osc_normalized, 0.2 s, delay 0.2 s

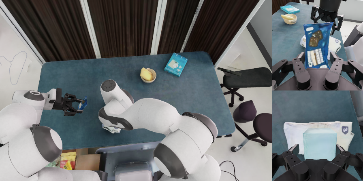R 410 95 143, 2 0 -100, -95 32 -2, 85. L 407 295 207, 10 -81 -58, -98 -19 11, 60. Camera 9 -22 1179, 46 -1 -89, 0 -100 1

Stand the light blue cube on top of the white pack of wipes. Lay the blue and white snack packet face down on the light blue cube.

[0.003, -0.001, 0.116, 0.128, -0.024, 0.018, -1.00, 0.001, -0.039, 0.019, -0.048, -0.014, -0.013, -0.43]
